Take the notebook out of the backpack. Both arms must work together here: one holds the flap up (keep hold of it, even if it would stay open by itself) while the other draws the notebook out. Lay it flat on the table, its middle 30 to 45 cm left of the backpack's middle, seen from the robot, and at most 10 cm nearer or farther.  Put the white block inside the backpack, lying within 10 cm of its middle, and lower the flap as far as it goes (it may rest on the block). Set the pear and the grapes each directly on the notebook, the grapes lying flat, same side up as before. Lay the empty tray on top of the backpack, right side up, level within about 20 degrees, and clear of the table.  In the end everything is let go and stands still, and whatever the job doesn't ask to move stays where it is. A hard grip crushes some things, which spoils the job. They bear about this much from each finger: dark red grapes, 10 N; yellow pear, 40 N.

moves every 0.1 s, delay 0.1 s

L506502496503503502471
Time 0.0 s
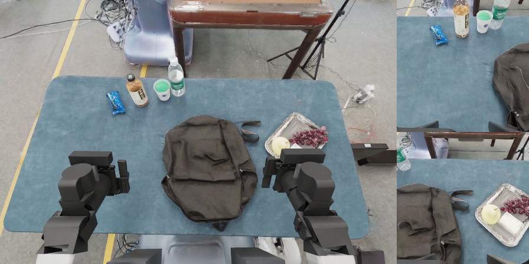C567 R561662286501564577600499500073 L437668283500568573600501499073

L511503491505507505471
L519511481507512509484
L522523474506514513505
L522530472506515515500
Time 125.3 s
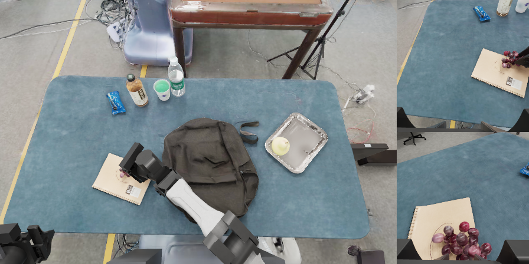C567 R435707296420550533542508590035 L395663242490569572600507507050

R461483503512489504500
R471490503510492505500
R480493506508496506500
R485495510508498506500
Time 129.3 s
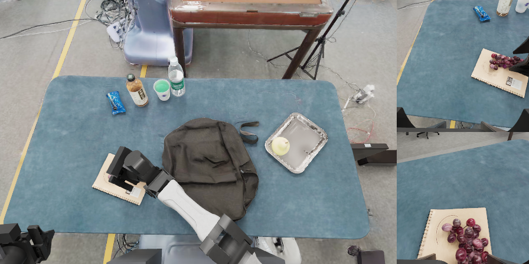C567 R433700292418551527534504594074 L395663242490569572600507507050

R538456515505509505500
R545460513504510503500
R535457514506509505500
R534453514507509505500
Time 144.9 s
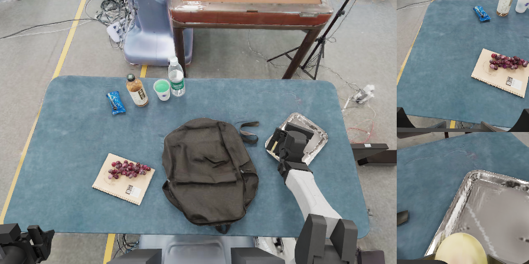C567 R589712323532564570591499459074 L395663242490569572600507507050

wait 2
R500499500500500500494
R500500500500500500494
R500500500500500500488
R500500500500500500488
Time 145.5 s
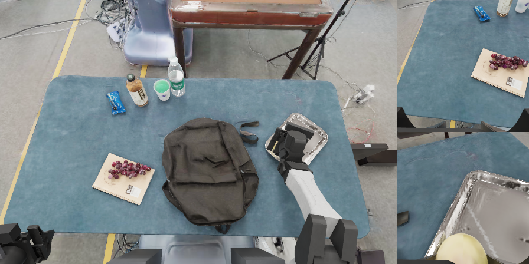C567 R589711323532564570591499459067 L395663242490569572600507507050

R500500500500500500488
R500500500500500500488
R501500500500500500494
R501500500500500500494
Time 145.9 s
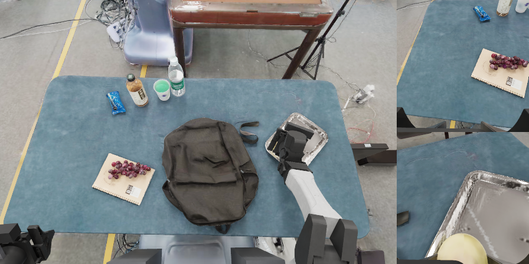C567 R589711323532564570591499459063 L395663242490569572600507507050

R501500500500500500494
R501500500500500500504
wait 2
R500494500
R500487500
R500472500
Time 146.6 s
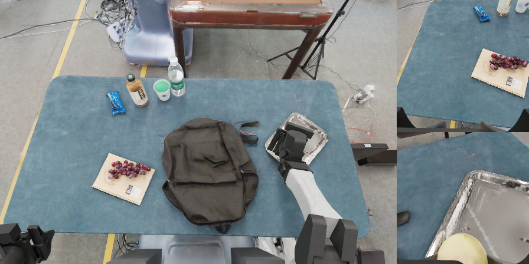C567 R589711323532565569591499460063 L395663242490569572600507507050

R500457501
R497435503504500499500
R494413506508500499500
R497419511513500498500
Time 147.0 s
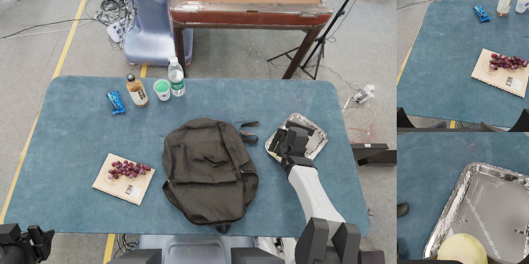C567 R588705320530573561592496460063 L395663242490569572600507507050

R484430509514495498500
R471451499510491499500
R460463492506488500500
R455468490505486500500
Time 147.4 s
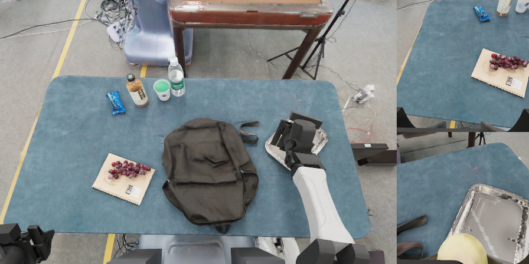C567 R582690322528566569594497465063 L395663242490569572600507507050

R454473486504486500500
R453480483503485501500
R466487484502489501500
R466489484502489501500
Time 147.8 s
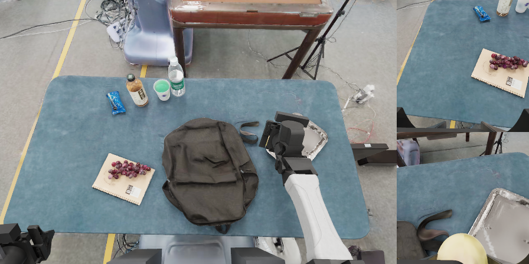C567 R568685319517565574598498479063 L395663242490569572600507507050

R463487483502489501500
R456485481503487501500
R466485484503490501500
R467485484503489501500
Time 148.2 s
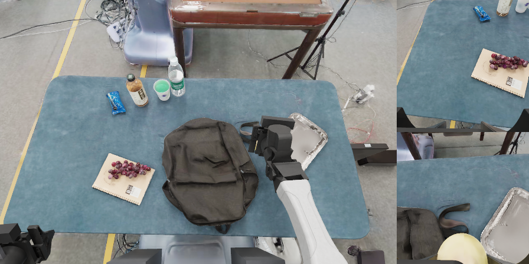C567 R558684316510566575599498489063 L395663242490569572600507507050

R465487483503489501500
R459488480502487501500
R467489483502490501500
R467489483503490502500
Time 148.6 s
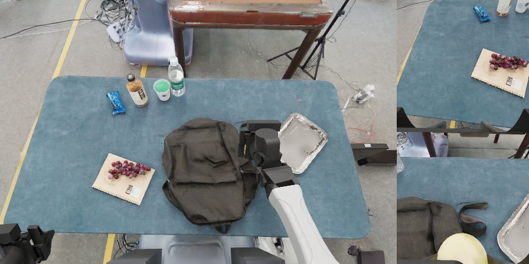C567 R545682313499565576600498503063 L395663242490569572600507507050

R465490482502489502500
R459490480502487502500
R468490483503490501500
R468490483503490502500
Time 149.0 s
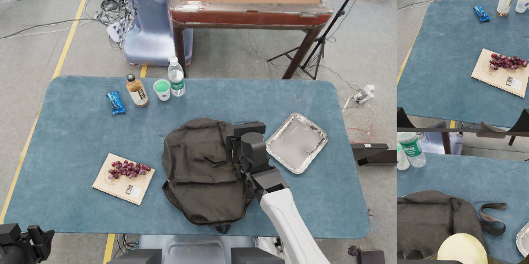C567 R533682309490566575599499514063 L395663242490569572600507507050

R466491482503489502500
R460491481503487502500
R469491483503490502500
R469491484503489502500
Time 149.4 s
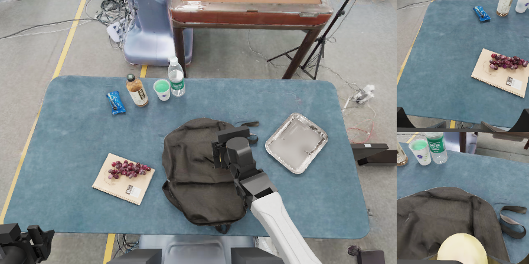C567 R523682306483566574597499524063 L395663242490569572600507507050

R466492484503489502500
R460492483503487502500
R468492486503489502500
R468493487502489502500
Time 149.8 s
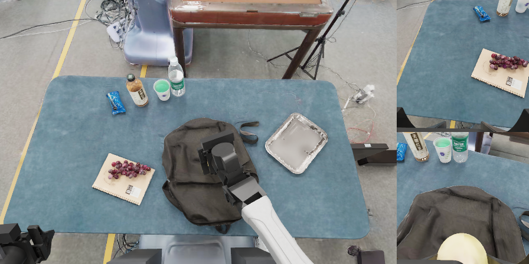C567 R511681300473565571593499537063 L395663242490569572600507507050

R465495488502488502500
R457495487502487503500
R464495491502489503500
R464494492502489503500
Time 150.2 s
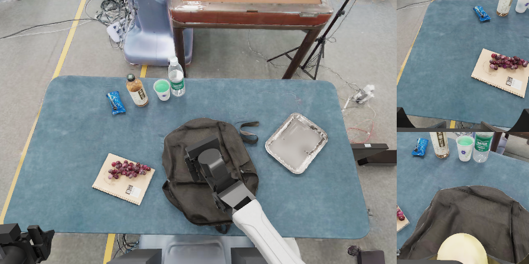C567 R502683296467566567589499546063 L395663242490569572600507507050

R461493493503488503500
R454492492504486503500
R463492493503489504500
R464494492502490503500
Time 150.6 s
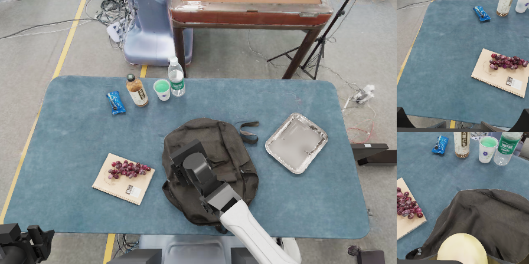C567 R489684292457566562582499557063 L395663242490569572600507507050

R461495492502490503500
R455495491502489503500
R464495491502491503500
R464495492502491503500
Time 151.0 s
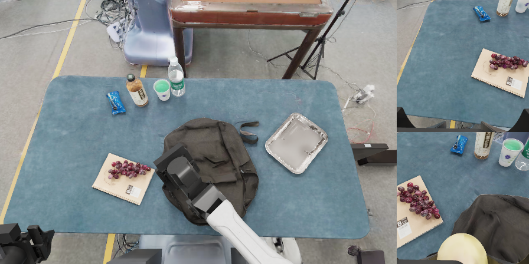C567 R478686288452566557576499565063 L395663242490569572600507507050

R462495493503491503500
R455497491503490503500
R465496491502492503500
R465497491501492503500
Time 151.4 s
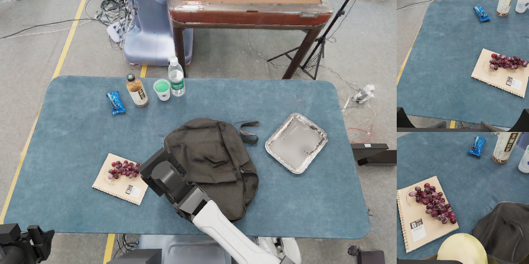C567 R467689285447566553570498572063 L395663242490569572600507507050

R462497492502492504500
R457498492502491504500
R465498490501492503500
R464498489501491503500
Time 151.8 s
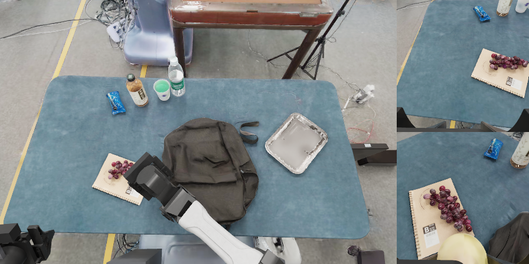C567 R456691282443566549564499577063 L395663242490569572600507507050

R462497490501490503500
R456498489501489503500
R466499488501491502500
R468507487500491502500
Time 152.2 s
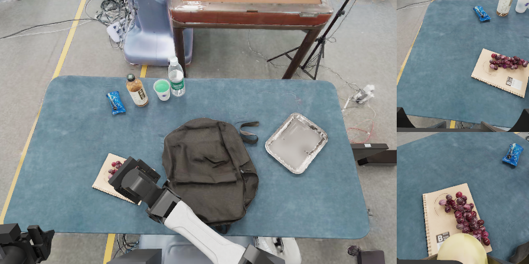C567 R445693279438565544557498582063 L395663242490569572600507507050

R469512489500492502500
R475509493501494503500
R483513494501495503500
R489514496501497503500
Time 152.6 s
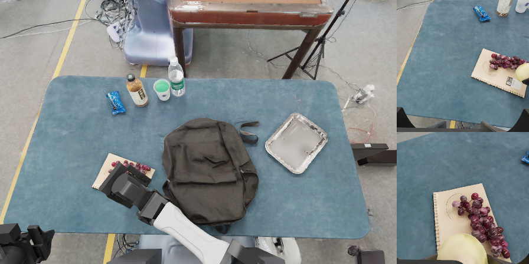C567 R438699277436565541552498585063 L395663242490569572600507507050

R495512497
R500521494
R502527492498498498500
R503528492497498498500
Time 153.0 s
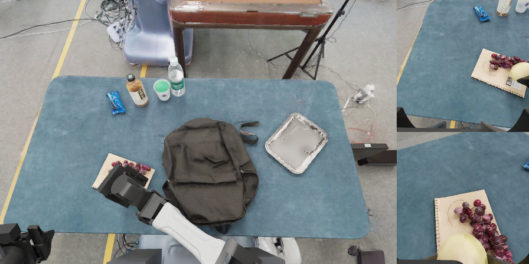C567 R436701278434562542552498585063 L395663242490569572600507507050

R503522492497498498500
R502518493
R501515493
R502515493
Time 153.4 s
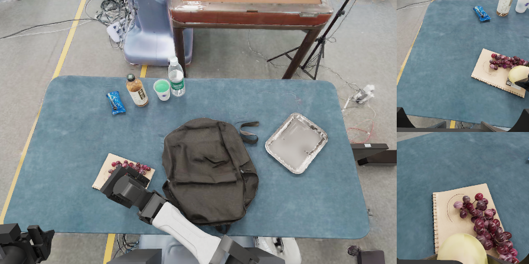C567 R436705278434563541552498585063 L395663242490569572600507507050

R503518493
R503520493
R503520493
R503516492
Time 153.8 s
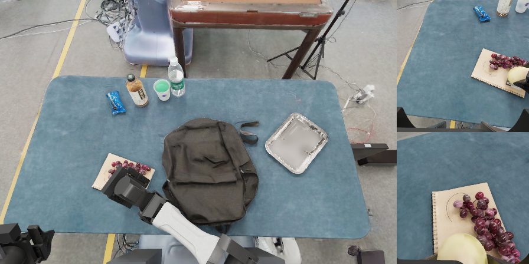C567 R436707278434563541552498585063 L395663242490569572600507507050

R503512493
R502509493
R502508493
R502508493
R502508493
R502508493
R502508493
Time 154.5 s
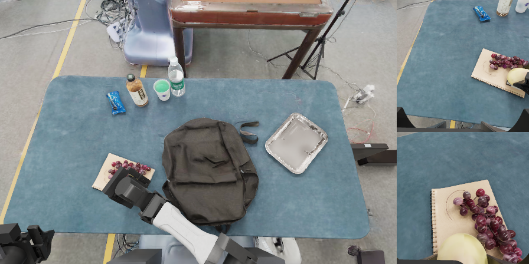C567 R436709278434563541552499586063 L395663242490569572600507507050

R502506494
R500502496
R500501497
R500500497
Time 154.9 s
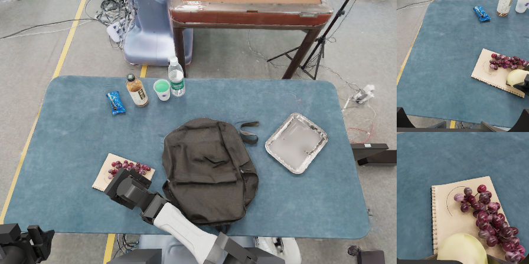C567 R437711277434564540551499586063 L395663242490569572600507507050

R500500497
R500500497
R499500497
R500500497
R500500497
R500500497
R500500497
R500500497
R500500497
R500500497
R500500498
R500499498
R500499498
R500499498500500500514
R500499498500500500512
R500499498500500500508
R499497500
